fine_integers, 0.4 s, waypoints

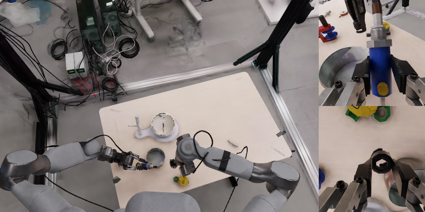R 344 -72 77, 4 15 -99, -42 90 12, 29. L 329 70 82, -11 -90 -42, -98 17 -11, 26. Camera 35 15 1315, 46 1 -89, 6 -100 2
34442,-7161,7716,-6623,29936,2062,2858,32937,7032,8197,13208,-16961,9770,2594

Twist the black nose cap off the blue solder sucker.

35666,-9093,3404,-6915,30646,56,0,32938,7033,8196,13208,-16961,9770,0
